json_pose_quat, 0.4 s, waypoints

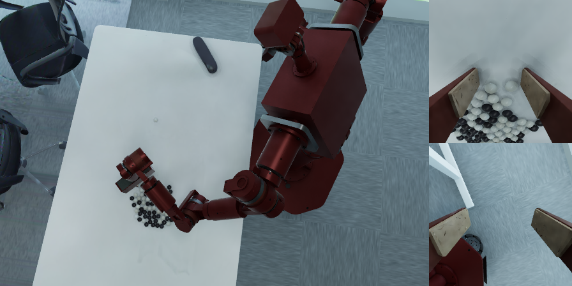R 425 -399 -266, 32 3 -95, -2 -100 -3, 74. L 584 519 16, 1 1 -100, -39 -92 -1, 49. Base. Camera 248 494 1371, 10 -19 -98, -88 -48 0
{"right": {"position": [0.425, -0.399, -0.266], "rotation": [0.015, -0.987, 0.011, -0.162], "gripper": 0.074}, "left": {"position": [0.584, 0.519, 0.016], "rotation": [0.005, -0.980, 0.198, -0.004], "gripper": 0.049}, "base": [0.000, 0.000, 0.000]}

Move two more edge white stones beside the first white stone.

{"right": {"rotation": [0.014, -0.987, 0.011, -0.163]}, "left": {"position": [0.574, 0.523, 0.012], "rotation": [0.005, -0.980, 0.200, -0.003], "gripper": 0.045}}
